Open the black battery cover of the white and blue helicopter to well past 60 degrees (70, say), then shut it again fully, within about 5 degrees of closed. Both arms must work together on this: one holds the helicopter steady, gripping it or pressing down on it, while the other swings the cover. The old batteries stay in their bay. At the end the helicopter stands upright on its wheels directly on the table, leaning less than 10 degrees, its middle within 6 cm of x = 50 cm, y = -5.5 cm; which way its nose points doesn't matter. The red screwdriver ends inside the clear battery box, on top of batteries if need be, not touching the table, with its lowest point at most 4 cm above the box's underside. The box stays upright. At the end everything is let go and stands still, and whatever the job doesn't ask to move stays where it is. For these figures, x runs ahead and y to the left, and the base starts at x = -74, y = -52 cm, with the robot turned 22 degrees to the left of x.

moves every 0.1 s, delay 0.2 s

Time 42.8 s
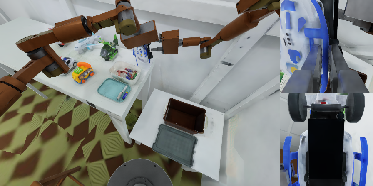C557 R516600398405523521529588537084e588517332 L508596386528584546595468501005e410560335 E500557

R514498496501503503500 L499498507496484495496
R511499497502504504500 L498497508496479494496
R508500497502505505500 L498497509495476493496
R506502495502507505500e501503501 L498497510495476493496
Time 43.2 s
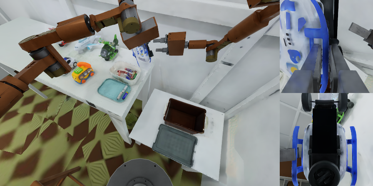C557 R523599397405518527527588538084e592515332 L508595388523585547590462524005e414559334 E500557

R504503494503508506500e499505502 L498497510494477493496
R503505493503509507500 L499496510494476493496
R503507492503511508500 L499496510495476493496
R500507492502511508500 L500496510495476493496
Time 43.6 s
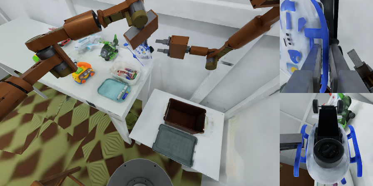C557 R524599395408507538524589540084e594517333 L507593393515587547570457558005e421557333 E500557

R498506494501511508500 L499496511494476493496
R496505496502510507500 L499495511495477493496
R496506496501509507500 L499496511495478493496
R497505496500506505500 L499497508496483495496
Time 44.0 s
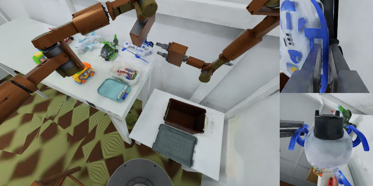C557 R524601393416495554520590539084e594523334 L507591398508589544539456581005e429554331 E500557

R499504497500504503500e492509501 L499497506498488497496
R499502498500503502500e493505500 L500498503499493498496
Le499493501
Le498494501
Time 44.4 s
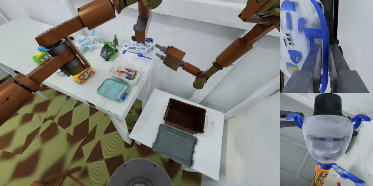C557 R523602391420490559517591538084e592527335 L507590401505591542520458589005e434551329 E500557

hold
hold
hold
hold
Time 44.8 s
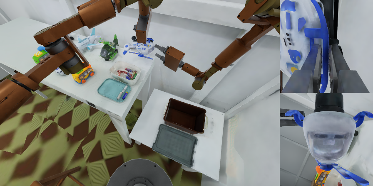C557 R523602391420490560517591538084e591527335 L507590400505591541520458589005e434550330 E500557

hold
R497500502
R493500504
R486501506500501500500
R480500508501502500500
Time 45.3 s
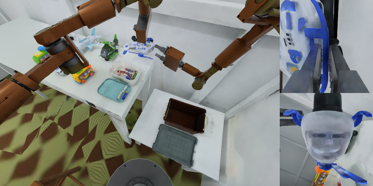C557 R522603392420490560517591538084e590528335 L507590400505591541520458589005e434550330 E500557

R478500508
R478501509
R482501507e482502496
R485500505e483501496
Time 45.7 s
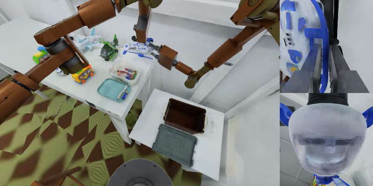C557 R513603396422489561518590539084e585529334 L507590400505591541520458589005e434550330 E500557

R490501502
R495500502
R497500501500500500460
R499500500500500500460
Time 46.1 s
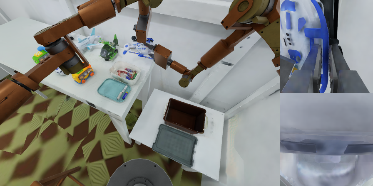C557 R508603397421490561518590539084e580530333 L507590400505591541520458589005e434550330 E500557

R500500500499501500460
R500500500499501500460
R500500501500500500460
hold
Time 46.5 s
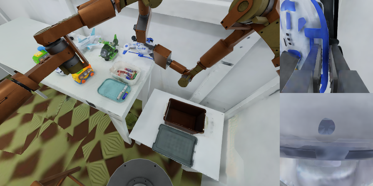C557 R508603397422489562518590539070e580530333 L507590401505591541521458589005e434550330 E500557

hold
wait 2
L500500500500500500514
L500500500500500500511
hold
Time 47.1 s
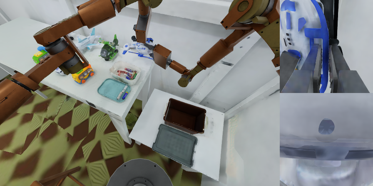C557 R508604397422491562519591538070e580530333 L507590401505591542520458589014e434550330 E500557

hold
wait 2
L500498499
L499496498
R500500500499500500490 L499485493
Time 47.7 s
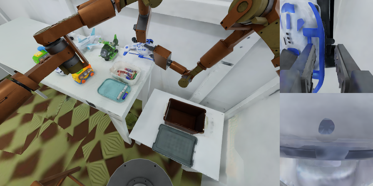C557 R509605397422491562519591537070e580530333 L507590401505591542520458589015e434549330 E500557

R500501500498500501490 L498475489
R499501502492501504490 L497465484
R498501503485502507490 L495458481499500500500
R496501504477504511490 L486463481497499503500
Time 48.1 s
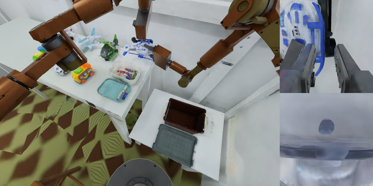C557 R508605397422493562517593532070e581529333 L506580396505591542520458589015e432545330 E500557

R495502505471505514490 L478470481496498504500
R495501506469505515490e506482498 L468482482493497506500
R495502507468505515490e505481497 L460491484491497508500
R494503506469505515490 L458495485491497508500
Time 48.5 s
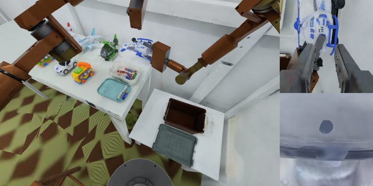C557 R506606399427503568501600497069e584525334 L498568388500593537520464591015e430538331 E500557

R494504505469505515490 L457496485491497509500
R494505506468504515490 L462497487492497508500e486493503
R494505506468505515490e515491500 L469498489493497506500
R495506506468506515490e514495500 L480498494495498504500
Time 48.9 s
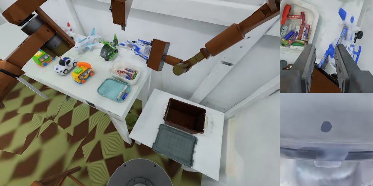C557 R503609401429523567474580446069e591519334 L478566381485596522519481596015e424535333 E500557

R494507505468505515490 L489499497498499502500
R495509506468505516490 L495500498
R496510506469505516490
R496512505474504513490e520522505
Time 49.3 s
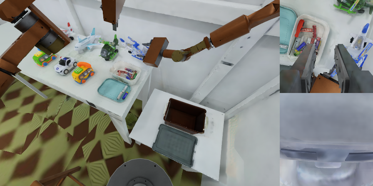C557 R500612403428536559456543421069e599520334 L473565379480596517518486597015e421534334 E500557

R497513504479503510490e514523504
R498514502487501505490
R499514500493501503490
R500512499497501502490
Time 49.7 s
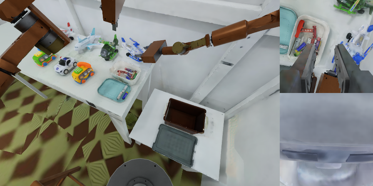C557 R498618406424543549447503415069e608530337 L473565379480596517518486597015e420534334 E500557

R500510499
R500507500
R500505500
hold
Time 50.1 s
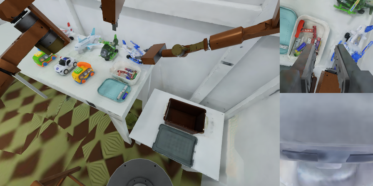C557 R499622406423543548447500415069e609535337 L473565379480596517518486597015e420534334 E500557

hold
hold
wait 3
R500500499500500500516
R500500499500500500516
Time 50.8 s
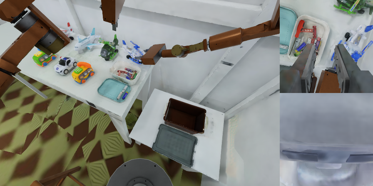C557 R498622406423542548447500415070e609536337 L473565379480596517518486597015e420534334 E500557

R500500500500500500509
hold
hold
hold
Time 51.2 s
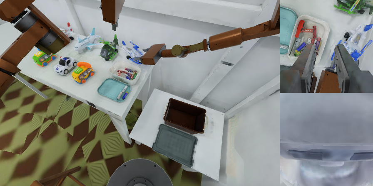C557 R498622406423542549446500416085e610535337 L473565379480596517518486597015e420534334 E500557

hold
R501500499
R505499497
R509498495
R516496490
R522494487
R526491485
R529489483
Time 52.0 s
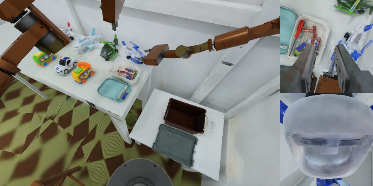C557 R505620402423542549447500416085e616532336 L473565379480596517518486597015e421534334 E500557

R524491485
R519492489e514485495
R511495494e506489497
R504498498
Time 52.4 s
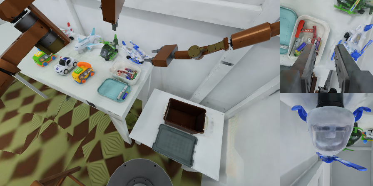C557 R516617396424542549446500416085e625527334 L473565379480596517518486597015e421534334 E500557

hold
hold
hold
hold
